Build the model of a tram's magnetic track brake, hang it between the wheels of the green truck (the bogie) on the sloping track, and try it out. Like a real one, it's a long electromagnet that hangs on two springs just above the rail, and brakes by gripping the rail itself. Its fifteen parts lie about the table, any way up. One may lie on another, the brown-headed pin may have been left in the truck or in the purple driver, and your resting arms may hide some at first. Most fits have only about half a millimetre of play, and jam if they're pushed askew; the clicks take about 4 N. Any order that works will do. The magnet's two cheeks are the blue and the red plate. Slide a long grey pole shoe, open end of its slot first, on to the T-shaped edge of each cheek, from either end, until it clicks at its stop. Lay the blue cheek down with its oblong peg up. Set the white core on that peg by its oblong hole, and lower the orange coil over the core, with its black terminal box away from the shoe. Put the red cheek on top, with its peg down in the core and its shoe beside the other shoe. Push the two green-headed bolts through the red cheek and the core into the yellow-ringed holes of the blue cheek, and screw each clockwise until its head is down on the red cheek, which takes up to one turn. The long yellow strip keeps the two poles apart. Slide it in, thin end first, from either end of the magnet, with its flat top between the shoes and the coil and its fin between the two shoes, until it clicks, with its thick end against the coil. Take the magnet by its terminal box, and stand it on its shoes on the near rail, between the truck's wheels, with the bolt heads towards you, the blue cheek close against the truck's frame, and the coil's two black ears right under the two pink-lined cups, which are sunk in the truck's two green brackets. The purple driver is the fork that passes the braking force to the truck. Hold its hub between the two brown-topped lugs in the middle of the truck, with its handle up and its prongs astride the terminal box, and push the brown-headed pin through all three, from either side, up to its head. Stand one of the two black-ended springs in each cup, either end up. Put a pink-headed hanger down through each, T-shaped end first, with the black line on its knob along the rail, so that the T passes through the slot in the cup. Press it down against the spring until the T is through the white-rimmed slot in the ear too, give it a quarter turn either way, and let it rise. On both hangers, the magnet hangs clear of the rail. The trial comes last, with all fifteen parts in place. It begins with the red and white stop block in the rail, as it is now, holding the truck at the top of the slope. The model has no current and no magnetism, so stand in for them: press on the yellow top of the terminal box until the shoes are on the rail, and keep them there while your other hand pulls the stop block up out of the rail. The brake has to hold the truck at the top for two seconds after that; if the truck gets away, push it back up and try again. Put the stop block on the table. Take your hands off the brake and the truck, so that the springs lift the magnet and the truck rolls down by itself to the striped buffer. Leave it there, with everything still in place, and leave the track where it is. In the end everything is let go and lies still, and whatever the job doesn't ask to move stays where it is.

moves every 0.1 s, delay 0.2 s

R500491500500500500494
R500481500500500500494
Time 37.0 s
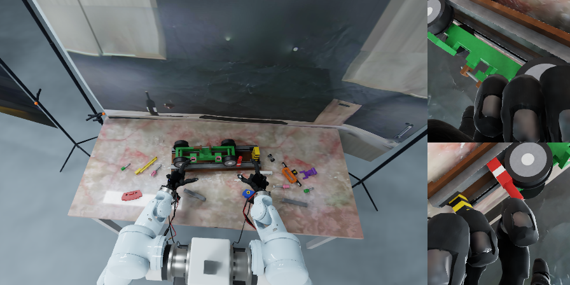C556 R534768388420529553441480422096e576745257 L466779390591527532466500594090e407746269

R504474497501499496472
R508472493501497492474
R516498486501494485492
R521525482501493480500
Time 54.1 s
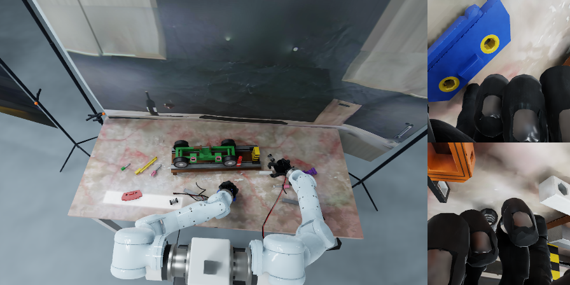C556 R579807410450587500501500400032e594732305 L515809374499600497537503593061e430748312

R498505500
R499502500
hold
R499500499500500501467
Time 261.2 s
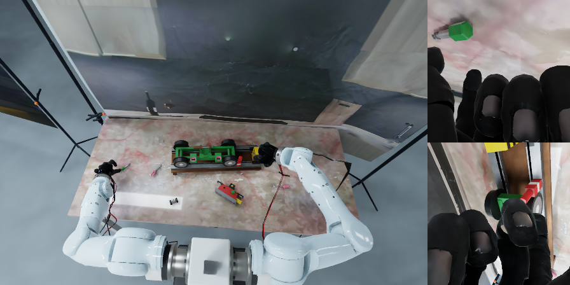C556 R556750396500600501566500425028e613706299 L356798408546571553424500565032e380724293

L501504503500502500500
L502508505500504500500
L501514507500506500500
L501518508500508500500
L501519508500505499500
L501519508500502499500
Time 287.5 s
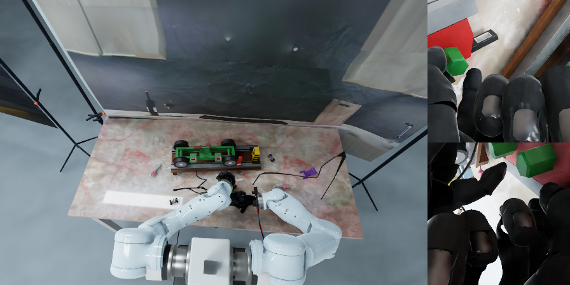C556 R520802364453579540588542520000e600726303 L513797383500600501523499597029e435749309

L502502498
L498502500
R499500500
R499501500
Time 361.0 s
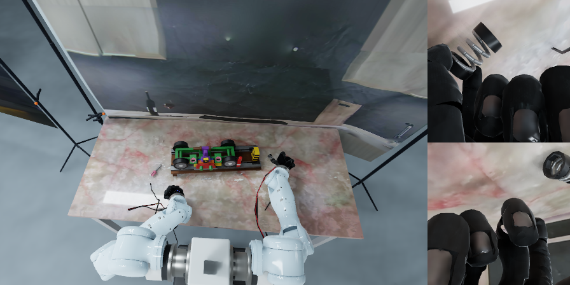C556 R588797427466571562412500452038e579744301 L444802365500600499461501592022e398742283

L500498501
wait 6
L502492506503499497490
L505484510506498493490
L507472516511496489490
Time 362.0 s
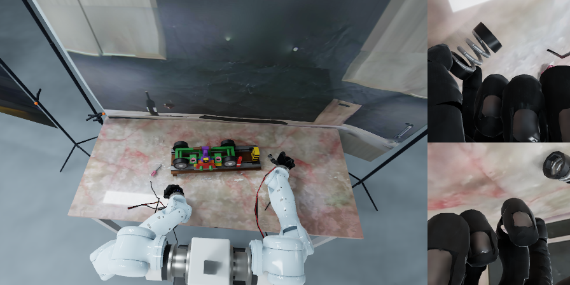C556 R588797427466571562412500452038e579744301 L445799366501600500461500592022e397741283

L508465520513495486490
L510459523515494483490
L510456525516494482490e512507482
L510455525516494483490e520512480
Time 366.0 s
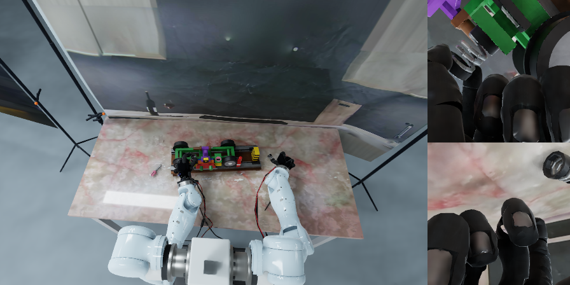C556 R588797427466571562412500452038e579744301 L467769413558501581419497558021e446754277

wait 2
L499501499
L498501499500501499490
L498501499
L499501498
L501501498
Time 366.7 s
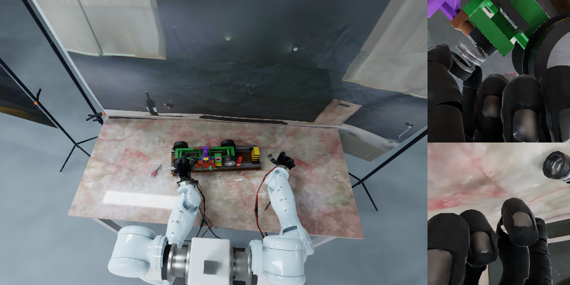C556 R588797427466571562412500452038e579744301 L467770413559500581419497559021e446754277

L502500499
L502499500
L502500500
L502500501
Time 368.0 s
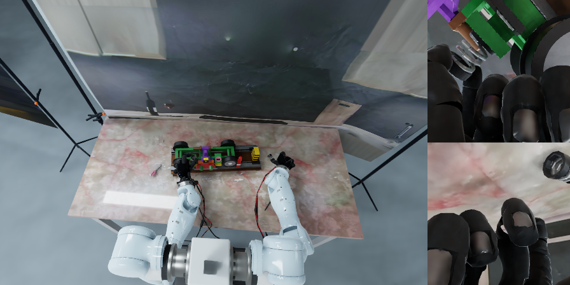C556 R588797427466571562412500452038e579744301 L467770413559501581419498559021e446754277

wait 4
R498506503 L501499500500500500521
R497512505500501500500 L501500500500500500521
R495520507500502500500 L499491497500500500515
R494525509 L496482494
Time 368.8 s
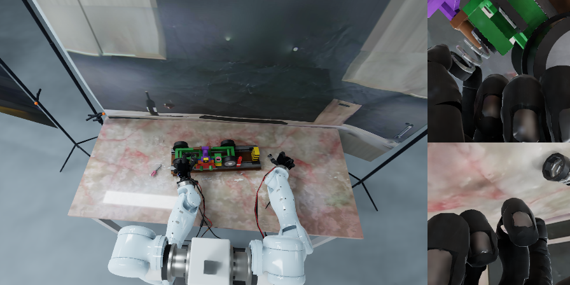C556 R588798428466571562412500452038e578744301 L467770413559501581419497559022e446754277

R495523508 L483481490495500503495
R498518506 L471485488490501505494
R500511504 L458498489485501507500
R500506502 L452512491481500509500
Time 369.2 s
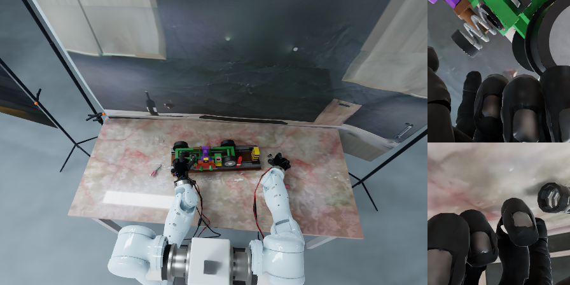C556 R586807431467570563411500454038e571744308 L463765410560507580420499560036e442753273

R500502501 L449518493479500510500
L451518495480501509500
R499499501501501500460 L450517496480501510500
R500499501501501500460 L451518496480501510500
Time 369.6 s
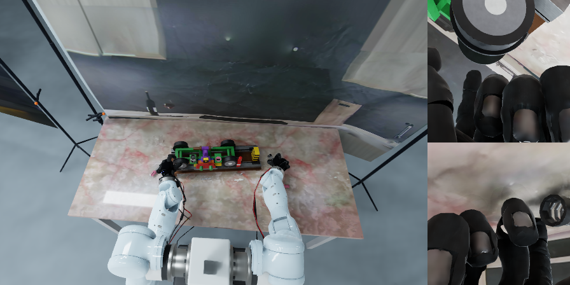C556 R586809432467571563411499454038e569743311 L447770407558534574420506560034e431753271

R501496500500500500481 L451518496480501510500
R501492500500500500481 L450520496480500510500
R501483500500500499481 L449520497479500510500
R500476500 L450520497479501510500
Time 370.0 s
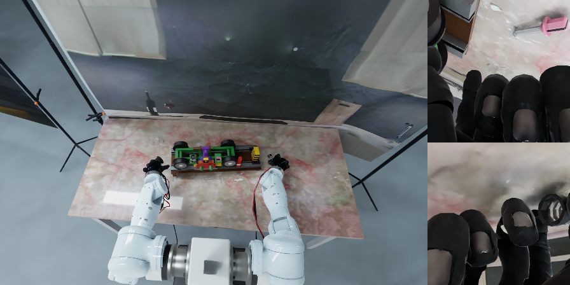C556 R585808432467570563411500455021e569744310 L426780404552565555420515558034e411749279

R500478501 L457516498483501509500
R499484500 L465515498485501508500
R499493499 L475511499489501505500e493494516
R500497500 L481507500493500504500e499498511
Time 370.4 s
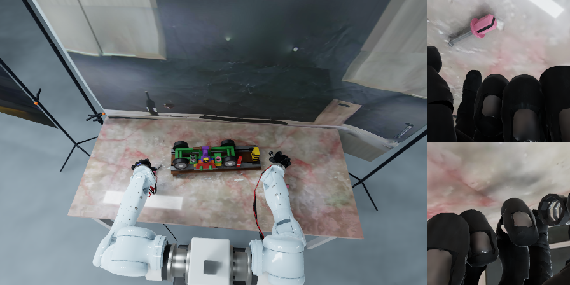C556 R586800432468571563411500455021e573744307 L408789402543584533418520554034e399742289

L491504500496500501500
L498501500
hold
hold
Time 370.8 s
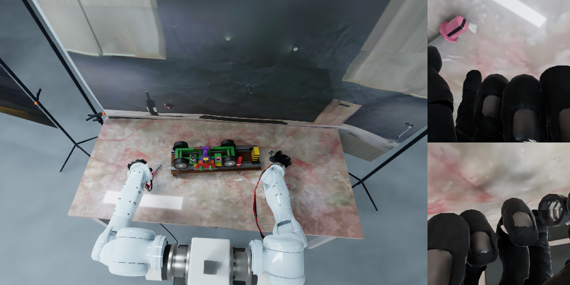C556 R585799432468570563411500455021e574744307 L402791402539589525418521553034e397741293

hold
R496491499499498498490
R492482498499496496490
R485467498500493493490
R480460496499491490490
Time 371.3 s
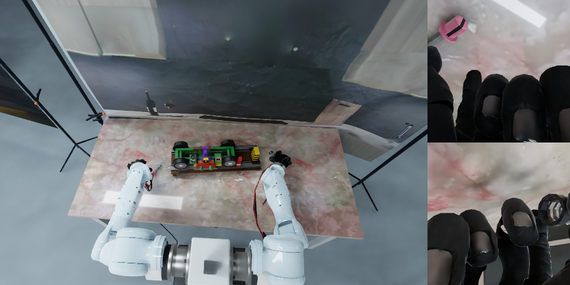C556 R585798432468572562411501454021e574744306 L402791402539589525418521553034e397740293

R476452497499490489490
R474450497499489488490
R471448497499487487490
R468450496498486486490e519482506
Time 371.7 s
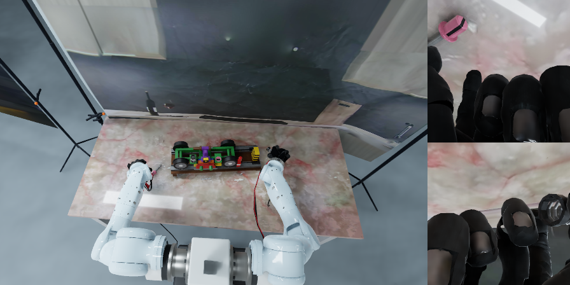C556 R578781430473579555419512443021e584739304 L402791402539589525418521553034e397740293

R462463494498484482490e512486508
R457476493498482480490
R456491491496480479490
R457496492496480479490
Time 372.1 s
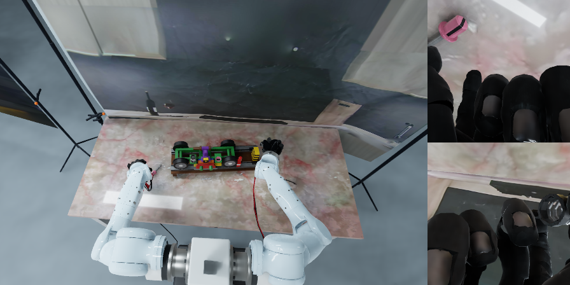C556 R565764428483586547438527427021e592732306 L402791402539589525418521553034e397740293

R458499491496481479490
R458499491496481479490
R458499491496481478490
R458499492497481478490e489497516
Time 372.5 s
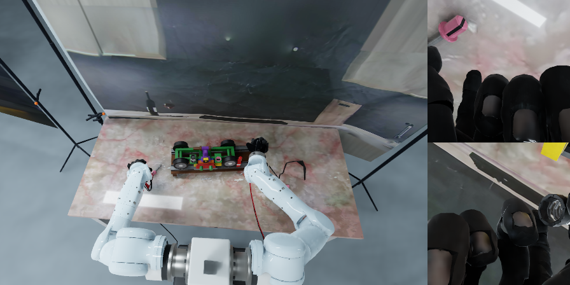C556 R548763425499592538471536411021e594727312 L402791402539589525418521553034e397740293

R457499492497481479490e487498517
R458499491496482479490
R458499492496481479490
R458501492496481479490
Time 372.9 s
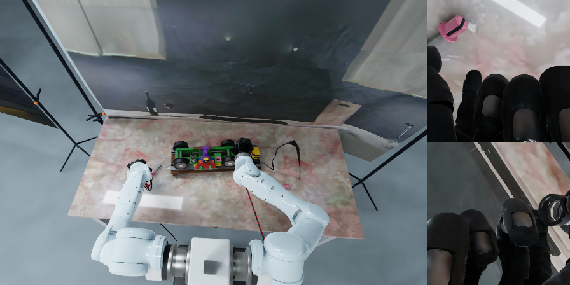C556 R531763421520592535508534406021e590725319 L402791402539589525418521553034e397740293

R460505492497482478490
R460507492497482478490
R465508493497484482490
R472507495497487485490
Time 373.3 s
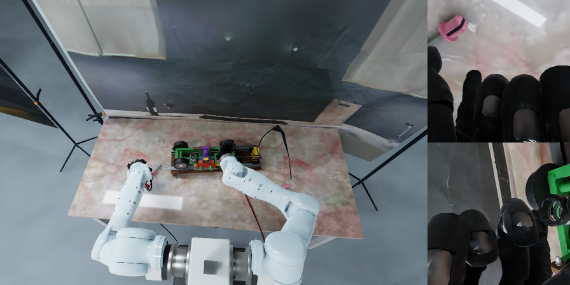C556 R514764418539585537542519412021e583723328 L402791402539589525418521553034e397740293

R480505497498491489490
R485503498499493492490
R493502500500497496490
R498500501
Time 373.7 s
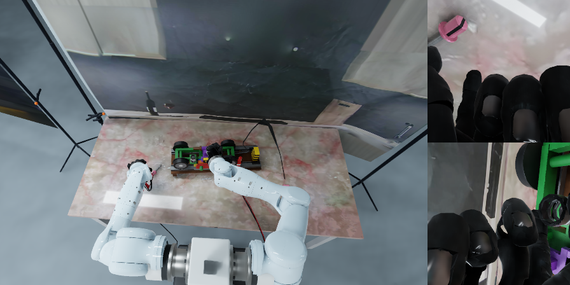C556 R503767416548578541559505420021e576721334 L402791402539589525418521553034e397740293

hold
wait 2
L500502499506500501500
L501503498511500503500
L504508494517500504500
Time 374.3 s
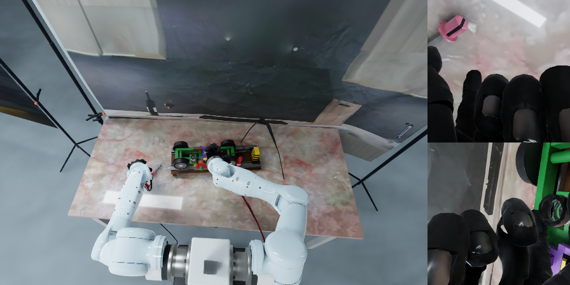C556 R502768416549577542561504421021e574720334 L401791403539588526418520553034e398741292

L504508494522500504500
L504513489524500504500
L503512490526499505500
L502514489521499504500
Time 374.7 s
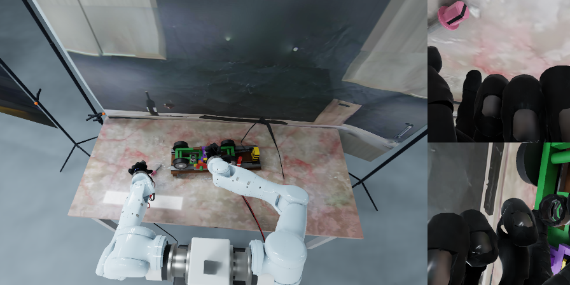C556 R502768416549577542561504421021e574720334 L402792403534579551418498557034e404745279

L501514490517499503500
L500509493513499502500
L500509494508499501500
L499504497504499501500
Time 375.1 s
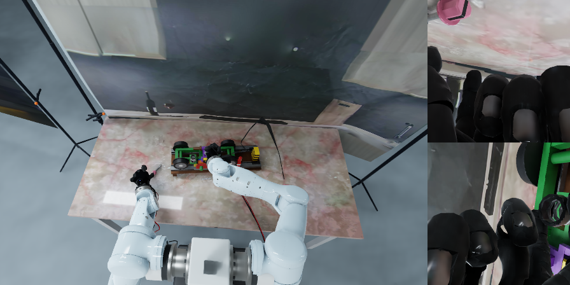C556 R502768416549577542561504421021e574720334 L403795400530561574419476553034e415749269

L499503498
hold
hold
hold
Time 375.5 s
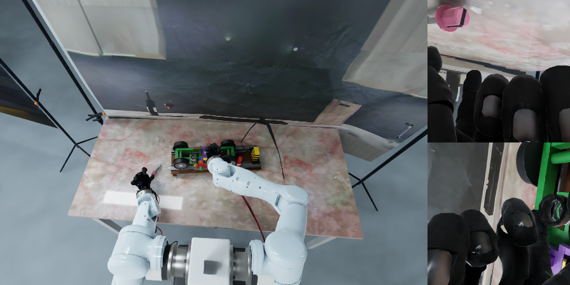C556 R502768416549577542561504421021e574720334 L403797399529557577419472551034e418750269

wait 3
L501506503
L502511506501501500500
L505518510
L506524512
L506522511
L504517509
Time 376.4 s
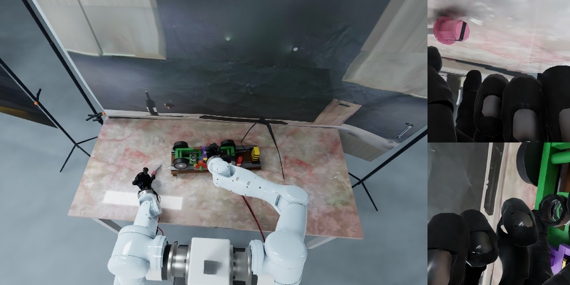C556 R502767416549577542561504421021e574720334 L404802402529556577419471551034e419751273

L502510506
L502506504
L502502502
L502500501
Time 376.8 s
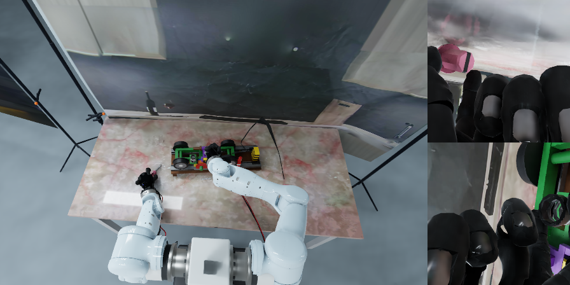C556 R502767416549577542561504421021e574720334 L405808404529556577419472551034e422752278

L502500501501501499488
L501501501501501499488
L500501501500500500476
L500500501500500500481
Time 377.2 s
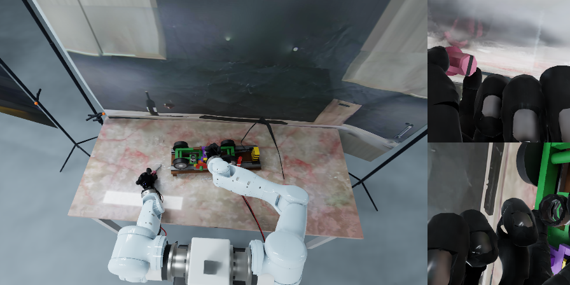C556 R502767416549577542561504421021e574720334 L406809405530556577419472552023e422752279

L500500501500500500487
L500500500500500500487
L500500500500500500487
L501495500
L501491500
L500481501
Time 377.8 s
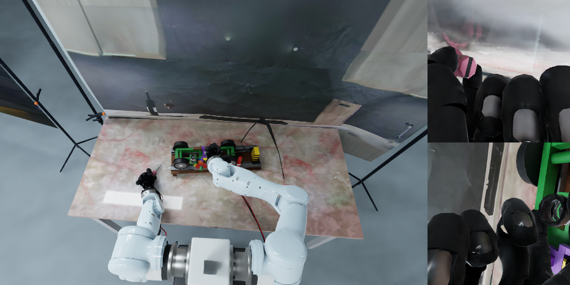C556 R502767416549577542561504421021e574720334 L405809405530556577419472552016e422752279

L498474501
L498475501
L499482500
L500491500
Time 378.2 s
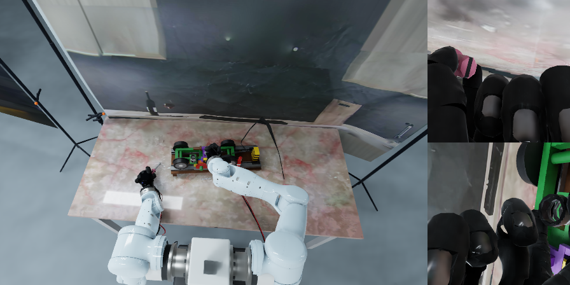C556 R502767416549577542561504421021e574720334 L406803405530556577419473552016e420752276

L499496500
hold
hold
hold
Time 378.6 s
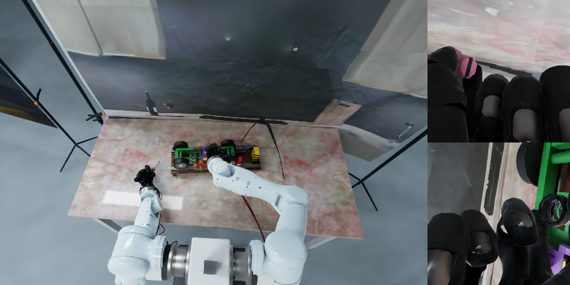C556 R502767416549577542561504421021e574720334 L406799405530556577419472552016e420751274

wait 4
L506491502501498501490
L512482503502496503490
L524470506505495504490
L530463506506493504490
L535456508507492505490
L537453509508492505490
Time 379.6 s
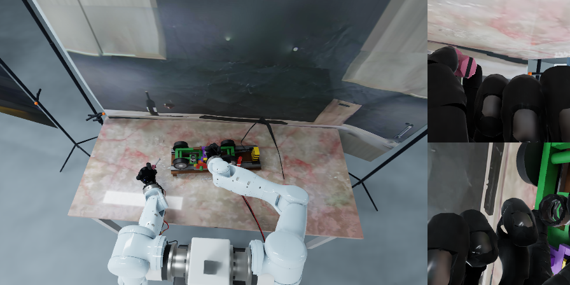C556 R502767416549577542561504421021e574720334 L410790406521554581417465544016e423752274

L538452510508492505490
L537451510508492506490
L538451510508492505490e542502515
L539453509508493505490e548499516
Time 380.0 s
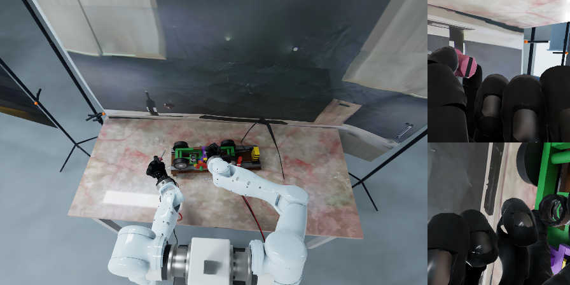C556 R502767416549577542561504421021e574720334 L423771408504546588417453528016e433754277

L545471502506501499490
L552486496504510496490
L552507488502519492490e513496471
L551521484501526489490e503495463
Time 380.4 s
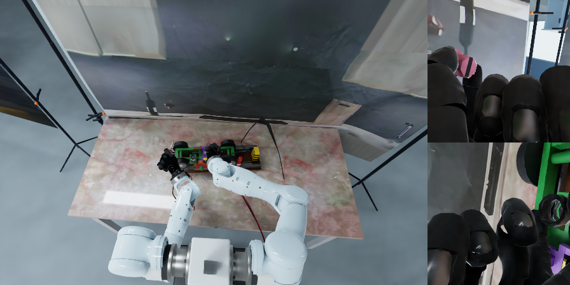C556 R502767416549577542561504421021e574720334 L440755410499537593418447521016e446754279

L544530479499526489490
L544529480500526490490
L546529481500527490490
L546530481500527490490
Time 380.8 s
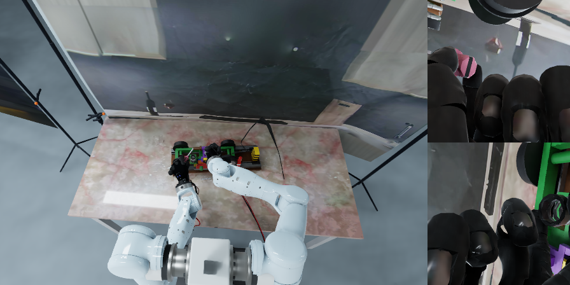C556 R502767416549577542561504421021e574720334 L458762404533534588422458546016e446752269

L538526484500523492490
L532523487499519494490
L523516491500514495490
L517511494500510497490
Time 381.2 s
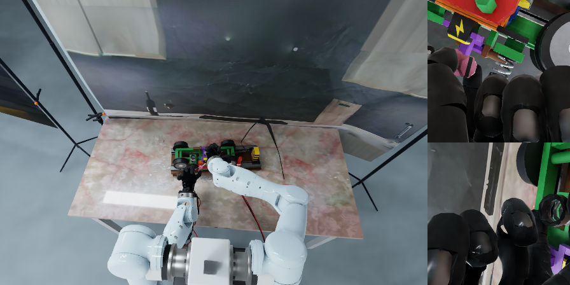C556 R502767416549577542561504421021e574720334 L478774396570526567440470574016e437752265

L509506497500505499490
L504502499
hold
hold
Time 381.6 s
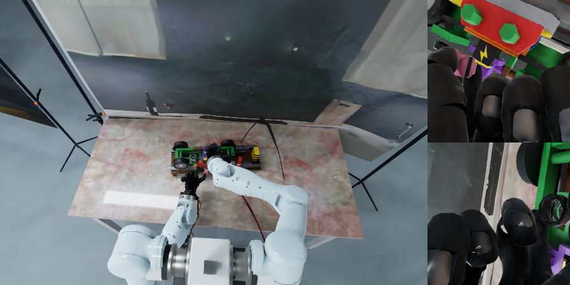C556 R502767416549577542561504421021e574720334 L483778393578523558448472581016e434752266

hold
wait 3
R499502500500499499490
R498504500
R498506499500500498490
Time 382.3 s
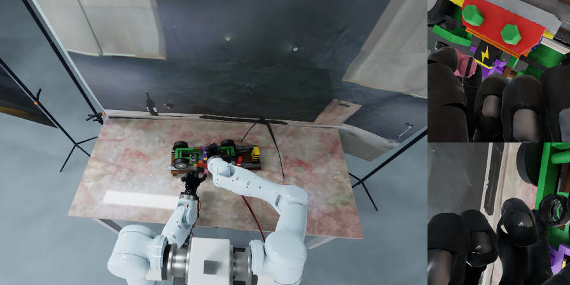C556 R502767416549577542561504421021e574720334 L483778393579523558449472581016e434752266

R498506499
R499506499
R499506500
R499505499
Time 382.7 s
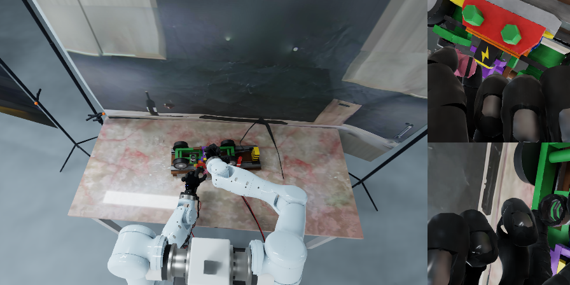C556 R502769416551576542561503421021e573721335 L483778393579523558449472581016e434752266

R499505499
R499504500
R499503499
R499502499
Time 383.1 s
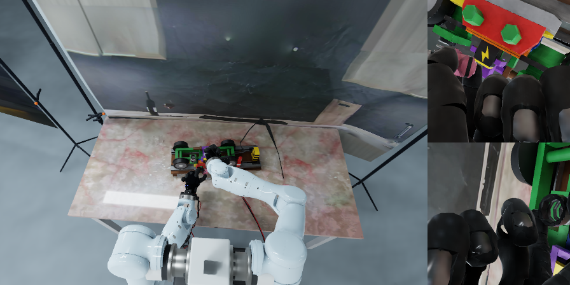C556 R502771416551576541561503421021e573721334 L483778393579523558449472581016e434752266

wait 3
R499501499500499499521
R499500500500499499521
R499500500500500500514
hold
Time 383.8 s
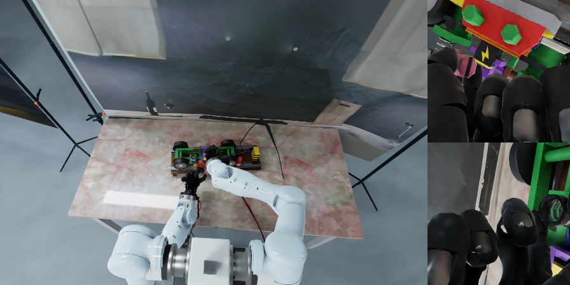C556 R501772416551575542561502421028e573721334 L483778393579523558449472581016e434752266

hold
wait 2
R500493499
R499486498
R497478498
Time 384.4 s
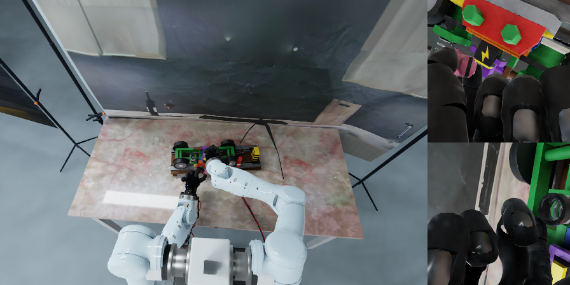C556 R501771416551575542561502421036e572721335 L483778393579523558449472581016e434752266

R496474498
R497478499
R498484499
R509491497 L500490497498498505490
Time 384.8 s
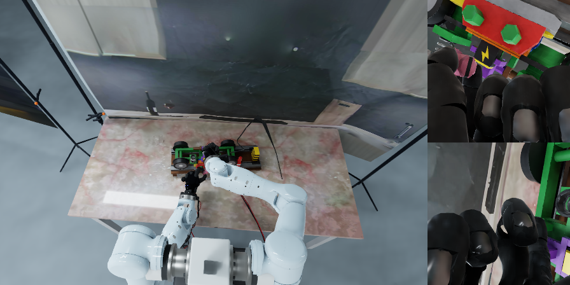C556 R500764415551575541561502421036e573719335 L483778393579523558449472581016e434752266

R519493495 L499480494497497511490
R533493491 L500464489496496517490
R539492487 L500456485495495522490
R546491485 L501445483495494523490
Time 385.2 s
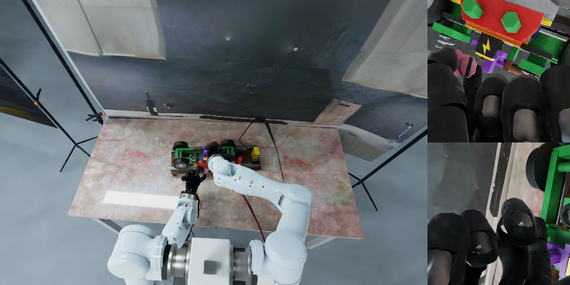C556 R504760414551575542561503421036e577718335 L483774392575531559449470581016e434751264

R548490484 L502442482494493525490
R549490484 L503440483494494525490
R549490484 L504441484494495525490
R550490484 L500458498491500524490
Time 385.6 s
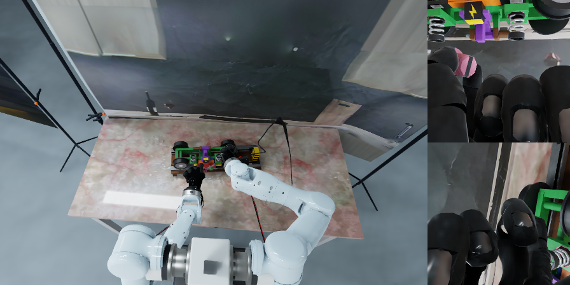C556 R525756407551575542561503421036e596712323 L482754385546565560457457580016e431751263

R550489484 L497475511489504522490
R542491486 L488487522488506523490
R535492488e519484468 L487494528487507523490
R524495491 L484497531487507524490
